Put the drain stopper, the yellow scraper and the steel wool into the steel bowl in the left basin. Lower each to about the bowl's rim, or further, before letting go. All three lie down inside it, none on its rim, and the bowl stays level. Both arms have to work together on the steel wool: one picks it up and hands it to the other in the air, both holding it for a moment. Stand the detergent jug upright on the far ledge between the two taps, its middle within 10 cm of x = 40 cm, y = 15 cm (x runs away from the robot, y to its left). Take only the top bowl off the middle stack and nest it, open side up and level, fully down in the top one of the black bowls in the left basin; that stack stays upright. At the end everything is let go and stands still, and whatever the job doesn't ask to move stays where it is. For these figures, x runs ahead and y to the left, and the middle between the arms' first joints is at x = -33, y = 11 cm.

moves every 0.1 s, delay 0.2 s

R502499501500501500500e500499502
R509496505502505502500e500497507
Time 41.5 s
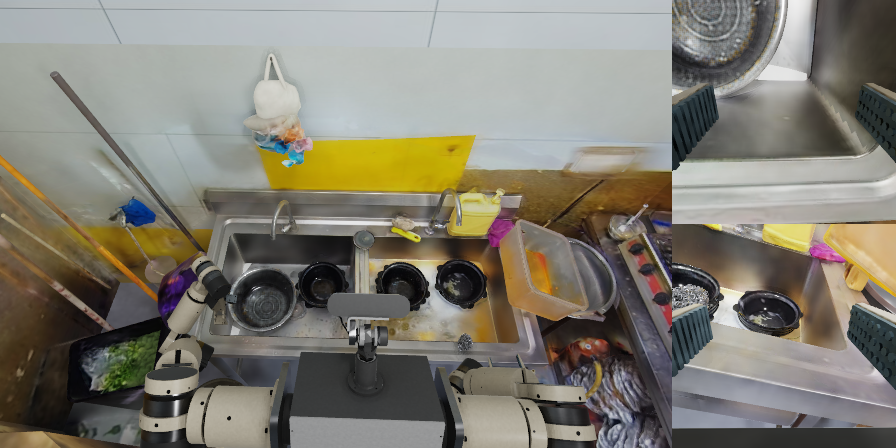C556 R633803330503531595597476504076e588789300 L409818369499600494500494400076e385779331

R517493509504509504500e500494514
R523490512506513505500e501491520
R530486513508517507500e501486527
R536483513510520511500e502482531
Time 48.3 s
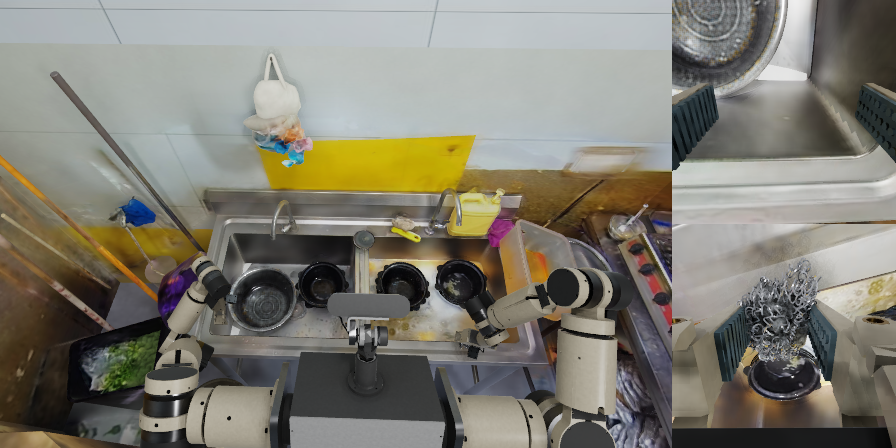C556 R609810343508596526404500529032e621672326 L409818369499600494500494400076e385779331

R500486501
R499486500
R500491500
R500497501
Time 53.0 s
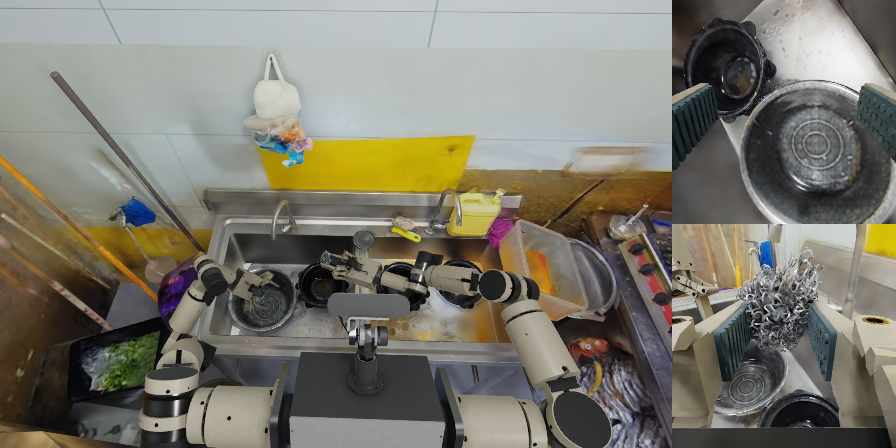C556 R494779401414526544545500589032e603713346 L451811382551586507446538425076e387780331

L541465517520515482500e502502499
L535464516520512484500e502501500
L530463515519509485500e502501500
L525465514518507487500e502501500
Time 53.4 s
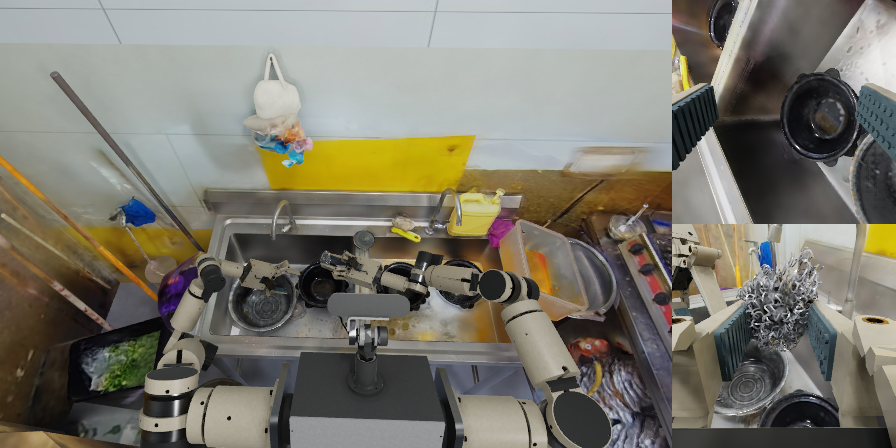C556 R494779401414526544545500589032e603713346 L471796389575564513446572455076e388780331

L520468513517505489500e502501500
L515472511514504491500e502501500
L511476509511503492500e501500500
L507482507508501494500e500500500
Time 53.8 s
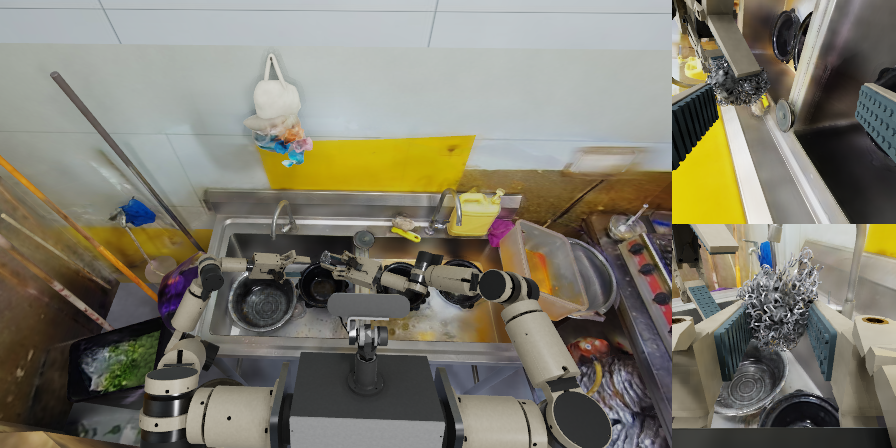C556 R494779401414526544545500589032e603713346 L482779396589541519461591485076e389781331

L503491504505500497500e500501499
L501497501e500500500
hold
hold
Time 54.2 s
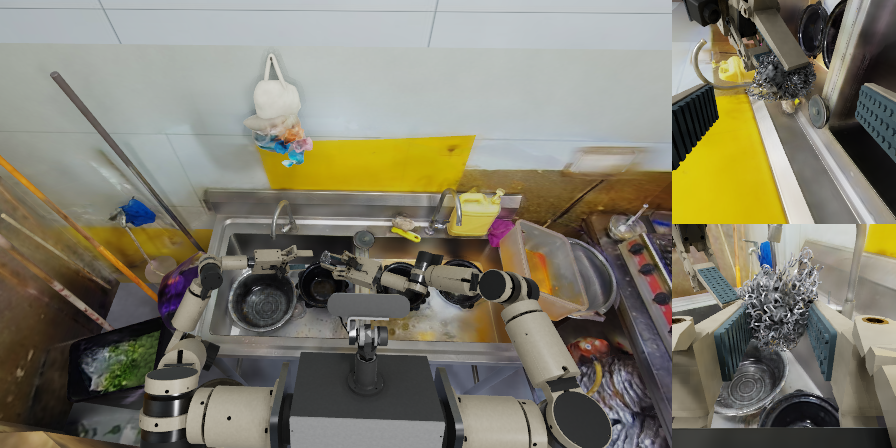C556 R494779401414526544545500589032e603713346 L484774398591534522467594492076e390781331

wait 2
L513506504e509501504
L538515511e528504509
L543516510e532504509
L521506503e515501504
L505501500
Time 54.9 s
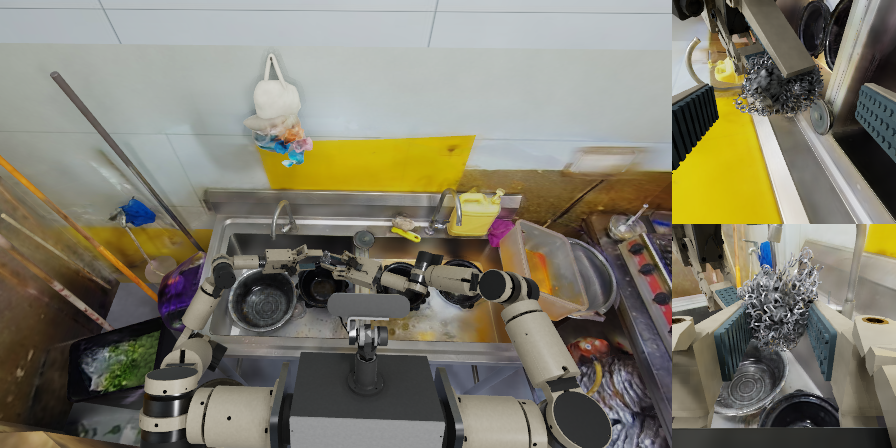C556 R494779401414526544545500589032e603713346 L494778400591534522467594492076e395782333

hold
hold
hold
L500500500500500500460
L500500500500500500460
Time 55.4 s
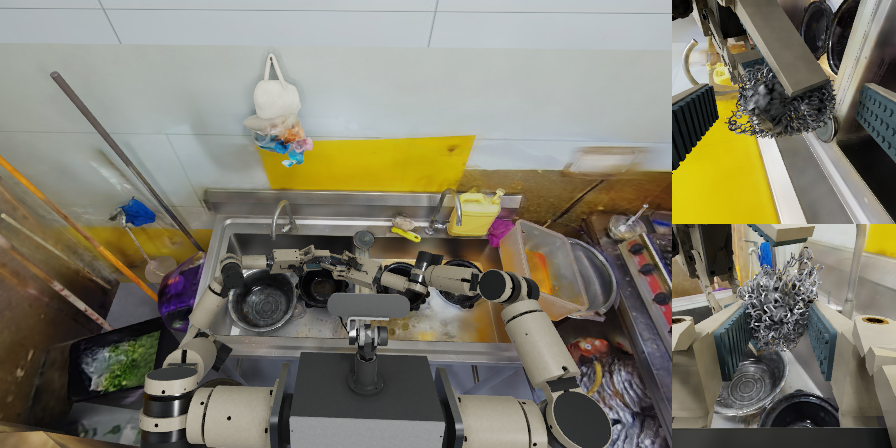C556 R494779401414526544545500589032e603713346 L497779401592534522467594493076e398782333

L500500500500500500460
L500500500500500500460
L500500500500500500460
L500500500500500500460
